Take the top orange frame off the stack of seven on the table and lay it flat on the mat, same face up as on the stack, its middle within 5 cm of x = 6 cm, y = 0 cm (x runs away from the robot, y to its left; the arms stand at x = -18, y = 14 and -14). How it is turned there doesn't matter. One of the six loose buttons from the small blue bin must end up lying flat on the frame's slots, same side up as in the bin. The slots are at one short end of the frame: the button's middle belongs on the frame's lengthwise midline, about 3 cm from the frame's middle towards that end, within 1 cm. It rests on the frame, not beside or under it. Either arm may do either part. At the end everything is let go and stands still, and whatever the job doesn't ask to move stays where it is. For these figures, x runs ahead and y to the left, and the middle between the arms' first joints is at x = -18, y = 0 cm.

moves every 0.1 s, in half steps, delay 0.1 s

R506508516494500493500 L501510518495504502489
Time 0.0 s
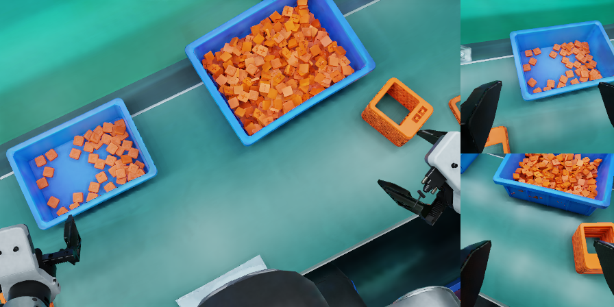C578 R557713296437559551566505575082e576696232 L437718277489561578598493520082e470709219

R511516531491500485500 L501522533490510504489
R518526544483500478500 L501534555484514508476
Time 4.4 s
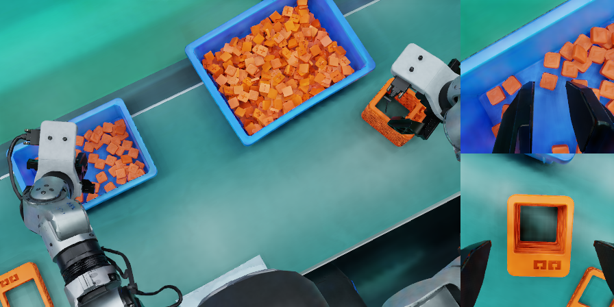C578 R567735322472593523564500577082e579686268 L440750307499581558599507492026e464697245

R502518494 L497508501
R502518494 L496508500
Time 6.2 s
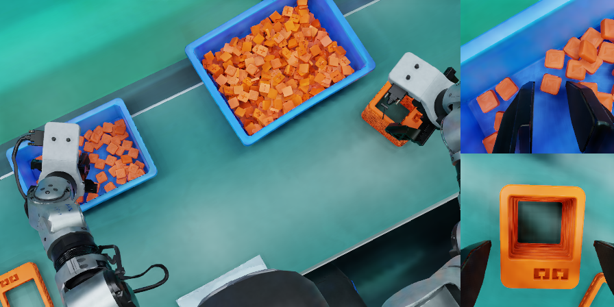C578 R568742321472593523564501576082e577689267 L440755308499581558599507492025e462691249

hold
hold
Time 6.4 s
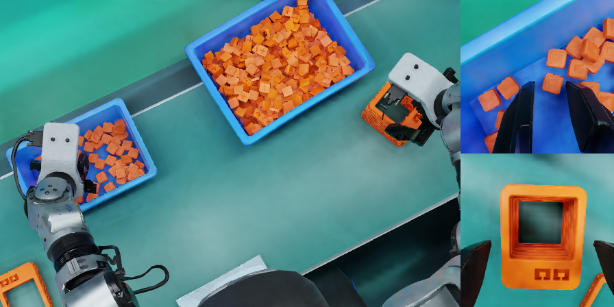C578 R568742321472593523564501576082e577689267 L439755308498581558599507493025e462691249

hold
hold
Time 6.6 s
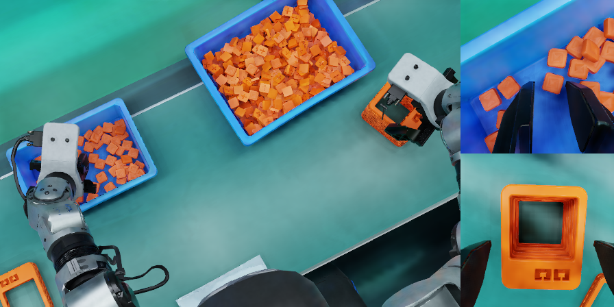C578 R568742321472593523564501576082e577689267 L439755308498581558599507493025e462691249

L500502500
L500504500
R500500500502500501473 L501506498
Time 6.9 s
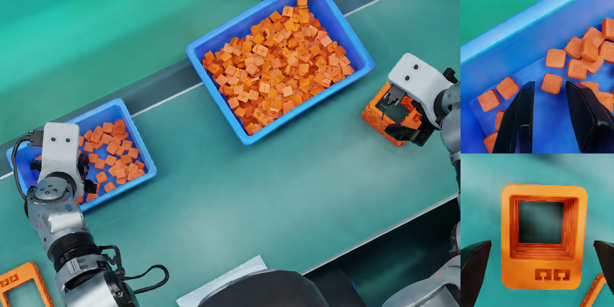C578 R568742321472593523564501576082e577689267 L440755308499581558599507492025e462691249

R500500500500500500473 L499504497
R500500500500500500485 L497504497
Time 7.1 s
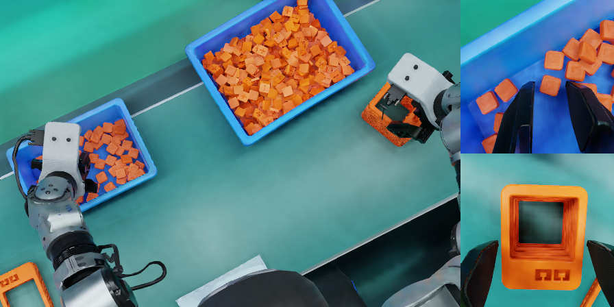C578 R568743321472593523564501577063e577689267 L440755308499581559599507492025e461690249

R502500501500500500492 L498504495
R502500501500500500492 L498504495
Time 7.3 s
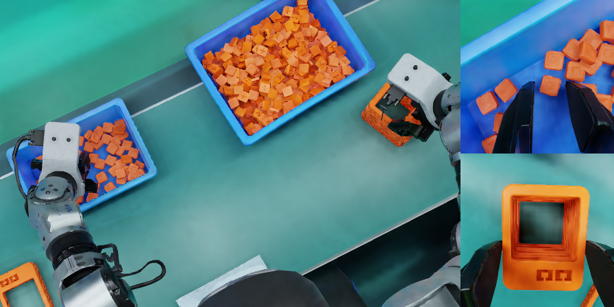C578 R568743321472593523564501576063e577689267 L440755308499581559599507492025e461690250

R502498501500500500492 L497504497
L497504497498500499483
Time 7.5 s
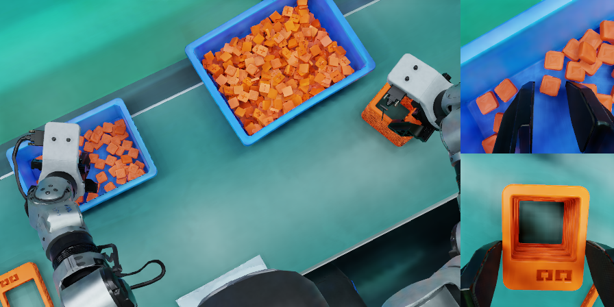C578 R568743321472593523564501577063e577689267 L440755308499581559599507492025e461690250

L499504497498500499483
L497504497497500501491
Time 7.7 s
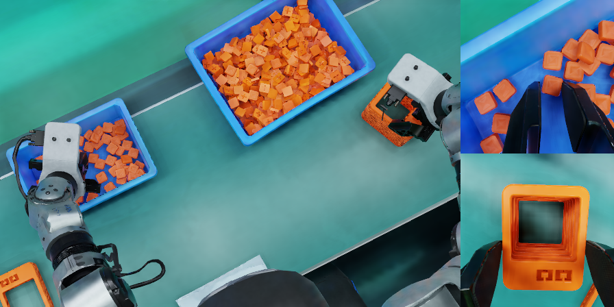C578 R568743321472593523564501577063e577689267 L440755308500581559600506492017e461690250

L497504497497500501492
L497504497497500501492
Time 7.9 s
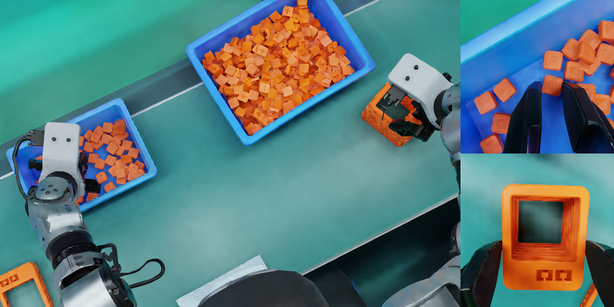C578 R568742321472593523564501576063e577689267 L440755308500581559600506492017e461689250

R498482499 L497494497
R494466498 L497484497
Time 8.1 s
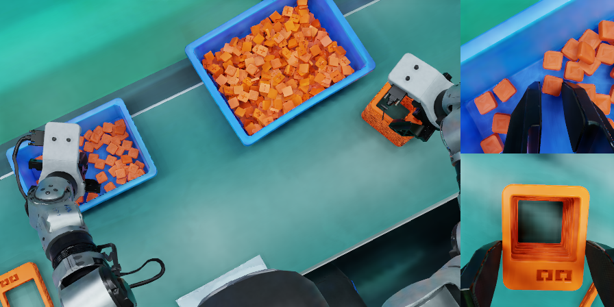C578 R568742321472593523565500576063e577688267 L440755308500581559600506492017e461689250

R470458483502490501490 L499468497e522548468
R450462470499482502490 L501454503e527560461
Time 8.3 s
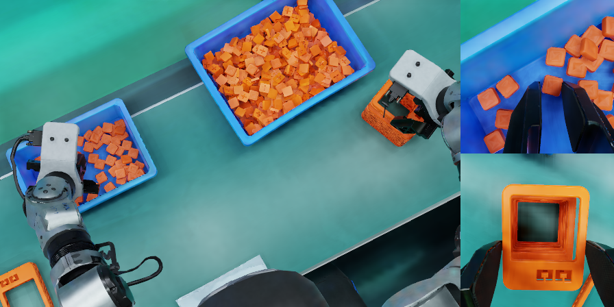C578 R567738321472593523563499577063e579688266 L442754308502583556599505489017e462684253

R454474474499484502490 L480466490506492502490e528592438
R450486470500482500490 L472464499507496505490e506628407
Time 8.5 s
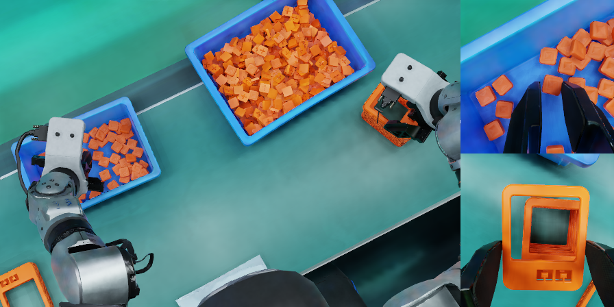C578 R562735319470593522559499581063e579688265 L442754304501585553600504492017e466683257

R443498461498478499490 L479438524513504505490e473614398
R433500457498474499490 L499430534514512502490e447588402
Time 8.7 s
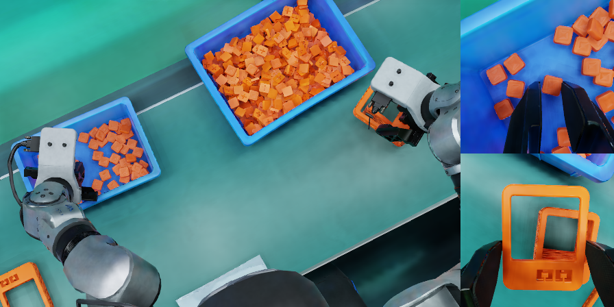C578 R557734316469593520554500584063e579688265 L438752303498585553600506494017e471688255

R431502458498472499490 L514430534514520497490e429560414
R428504455498472499490 L526436530511528494490e424532432
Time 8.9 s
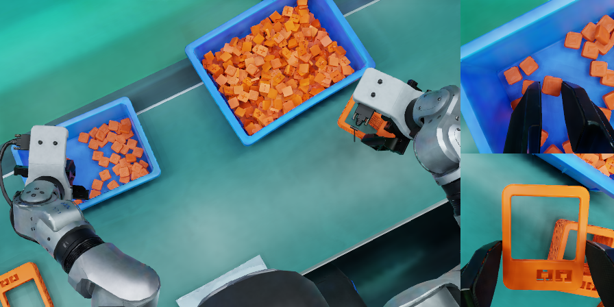C578 R551734312467593518547500589063e579689264 L437747305500584555599506490017e470693251

R430506456498472499490 L521446517508526497490e431516447
R427504457500472500490 L512454503507520499490e439518444
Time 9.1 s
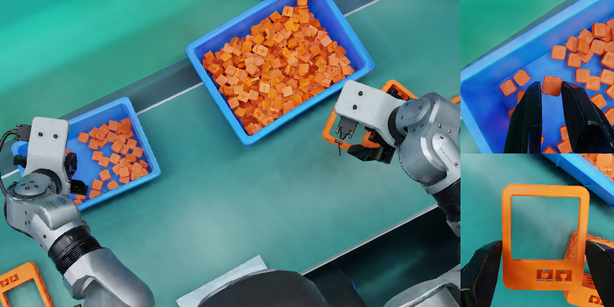C578 R545734309466593514539500592063e578690264 L439745305508584554598502482016e468694250

R427504457500472500490 L512454498510520502490e441522439
R426504459500472500490 L514456493510518502490e443526433
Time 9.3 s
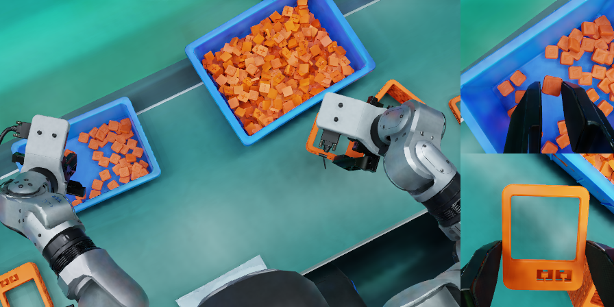C578 R539734305464593511531500595063e577690265 L440743304513585552597500476016e467693249

R426506459498472499490 L518460488514518504490e446532426
R424508458498472499490 L523462481514520504490e448538418
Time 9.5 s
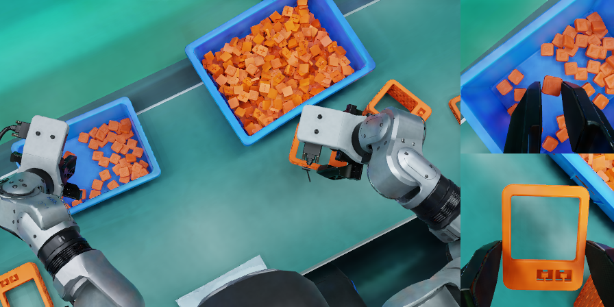C578 R532734302463593508523500597063e574691267 L441742304517584551596498471016e465693249

R427508457498472499490 L523464475513520505490e450542412
R426508459498472499490 L530470469513518505490e455546405
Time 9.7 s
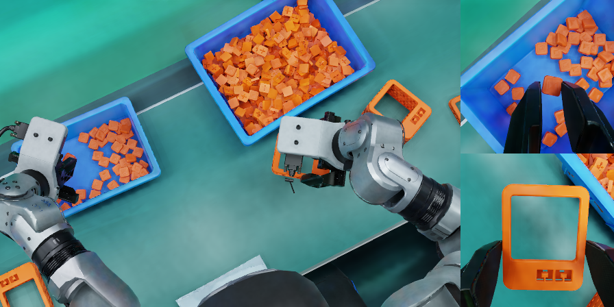C578 R526734299463593505514501599063e571692269 L441741303522584550594496466016e464693248

R426508459499472497490 L531472463514520508490e454550396
R426508460501472498490 L533472462516520509490e454552392
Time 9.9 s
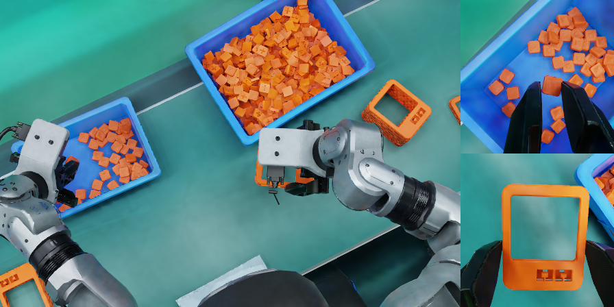C578 R519734296462593502506501600063e568693271 L442741301526584548592494461016e464693248

R428510459499472497490 L536472456516522509490e454552386
R426510460498472499490 L537472453515522511490e452554380
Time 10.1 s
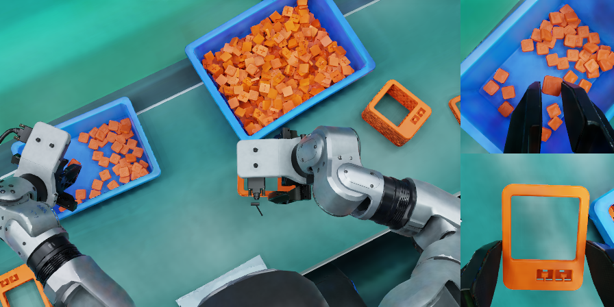C578 R512734293462593498497501600063e563694273 L443741300530583546590492457016e463693247

R428512464499472497490 L540470452515522511490e452552376
R428516464499474497490 L538470451516518513490e451552373
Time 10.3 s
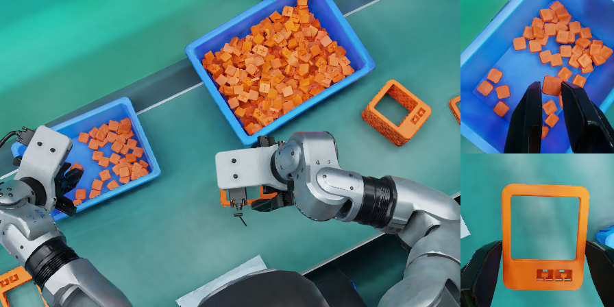C578 R506735290463593495489501599063e558694275 L444741298534583545587490451016e463694247

R428520464501476498490 L537470453516516513490e452550372
R430522465501478498490 L539470447516518513490e448550366
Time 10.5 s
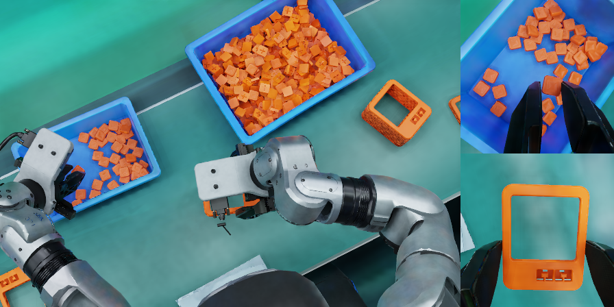C578 R499736287463593492482502598063e553695276 L445740297536582544585490448016e462694246

R444542473501486498490 L535474452515512515490e449548368
R460554481501492498490 L533474462515504517490e450544371
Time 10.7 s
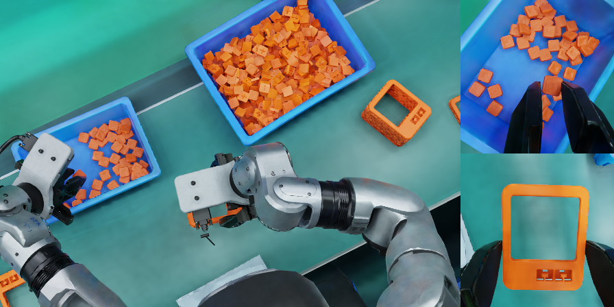C578 R494739285464593490477502597063e548696275 L445740296539582543583489445016e462694246

R470556488 L531474461515502517490e448544370
R482550490 L530478458513502516490e446542369
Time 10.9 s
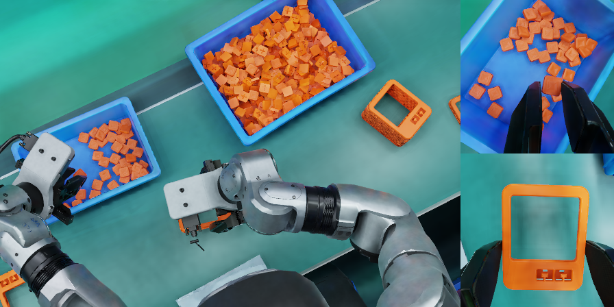C578 R492744284465593490477501597063e546697273 L445739297539581544583490444016e462694246

R489542491 L530480458510502517490e446542369
R493534491 L531482457510502517490e444542369
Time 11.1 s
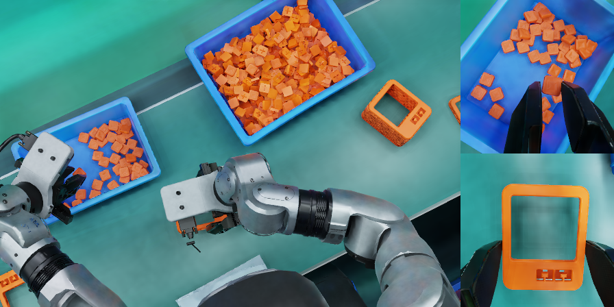C578 R492748284466594491477501597063e545698272 L445739297539581544583490444016e462694246

R491526490 L531484457510502517490e442540368
R491520490 L532484455510502517490e442540368
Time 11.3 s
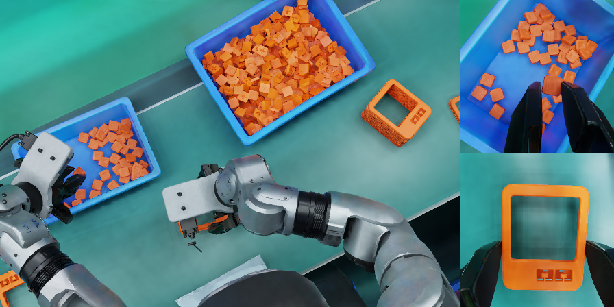C578 R492751285466594491477501597063e545699271 L445739297539581544583490444016e462694246

R489512489 L532484455510502517490e441540367
R489510489 L532484455510502517490e441538367
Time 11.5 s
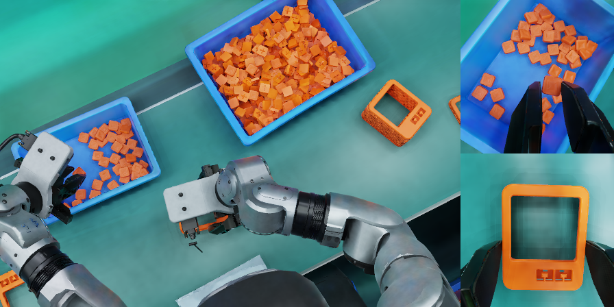C578 R492752285466594491477500597063e545699271 L445739297539581544583491444016e462694246

R490510487 L534484456508502516490e439538366
R490510487 L532484455508502516490e439538366
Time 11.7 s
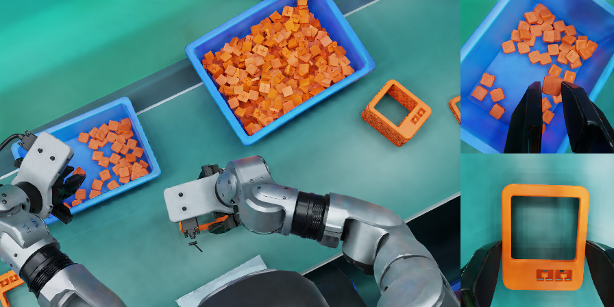C578 R492753285466594491477500597063e544699271 L445739297539581544583491444016e462694246

R490510487 L532484455510502517490e437536365
R488510486 L532484455508502516490e437536365
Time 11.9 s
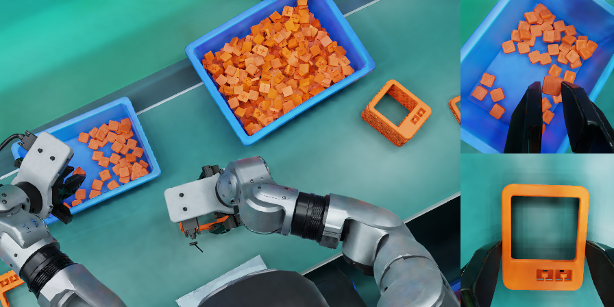C578 R492754285466594491477500597063e544699270 L445739297539581544583491444016e462694246

R488510486 L532484455508502516490e435536365
R490506487 L534484456508502516490e435536365
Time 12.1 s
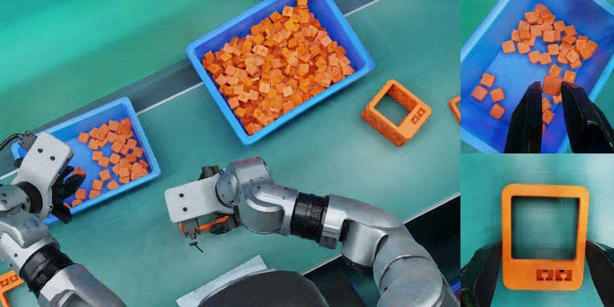C578 R492755285466594491477500597063e544699270 L445739297539581544583491444016e462694246

R490502487 L532484455508502516490e435536365
R490500487 L532484455508502516490e435536365
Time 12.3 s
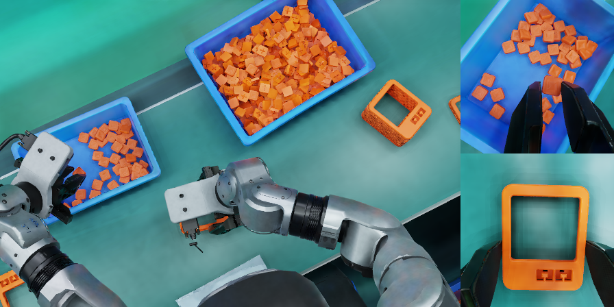C578 R492755285466594491476500597063e544699270 L445739297539581544583491444016e462694246

R490500487 L532484455508502516490e435536365
R490498487 L532484455508502516490e435536365
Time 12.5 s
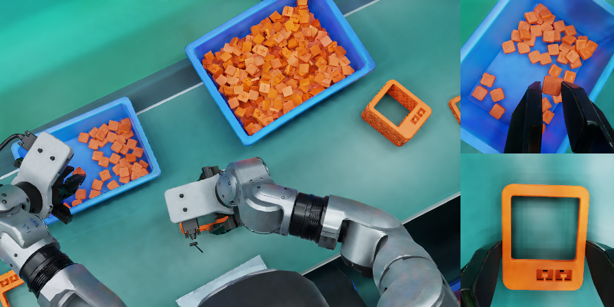C578 R491755284465593491476501597063e544699270 L445739297539581544583491444016e462694246

R493500491 L532484455508502516490e435536365
R497500492 L532484455508502516490e435536365
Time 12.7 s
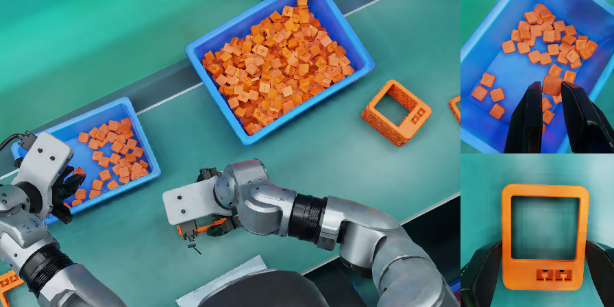C578 R491755284465593491476501597063e544699270 L445739297539581544583491444016e462694246

R498500495 L532484455508502516490e435536365
R497500497 L532484455508502516490e435536365
